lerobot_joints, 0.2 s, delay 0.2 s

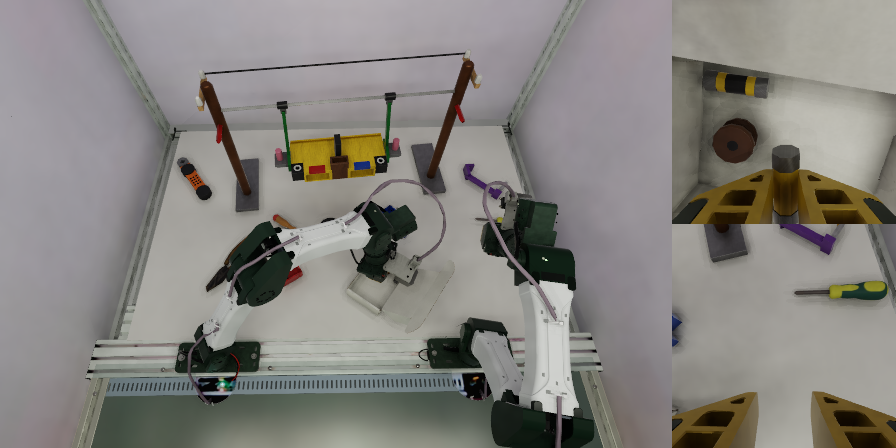R joints -10 45 55 -61 1 1, 213 -346 215, 62 -13 -77, -19 -98 0, 24. L joints -62 125 103 -62 8 55, 191 -98 59, -7 -17 -98, -89 46 -1, 11. Camera -172 10 950, 50 0 -87, -1 -100 -1
{"right_j1.pos": -10.2, "right_j2.pos": 44.5, "right_j3.pos": 55.0, "right_j4.pos": -60.8, "right_j5.pos": 0.6, "right_j6.pos": 0.8, "right_grip.pos": 26, "left_j1.pos": -61.6, "left_j2.pos": 124.5, "left_j3.pos": 103.0, "left_j4.pos": -62.1, "left_j5.pos": 8.1, "left_j6.pos": 55.0, "left_grip.pos": 12}

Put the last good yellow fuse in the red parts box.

{"right_j1.pos": -10.2, "right_j2.pos": 44.5, "right_j3.pos": 55.0, "right_j4.pos": -60.8, "right_j5.pos": 0.6, "right_j6.pos": 0.8, "right_grip.pos": 26, "left_j1.pos": -59.6, "left_j2.pos": 115.8, "left_j3.pos": 102.9, "left_j4.pos": -69.0, "left_j5.pos": 5.7, "left_j6.pos": 45.0, "left_grip.pos": 0}
